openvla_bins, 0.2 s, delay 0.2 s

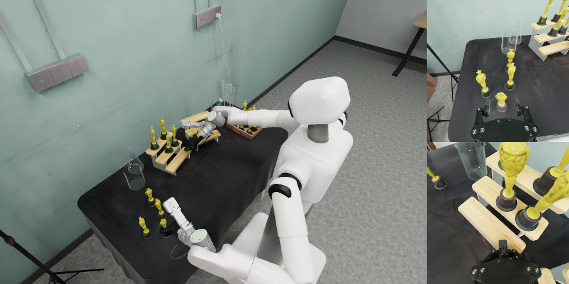R -154 42 1437, -68 65 33, -31 -67 68, 0. L -188 329 1029, -61 -4 79, 70 -49 52, 51. Camera 1115, 0 -72 -69

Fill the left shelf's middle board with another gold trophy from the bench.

127 131 131 128 128 128 0 122 135 143 128 128 127 189
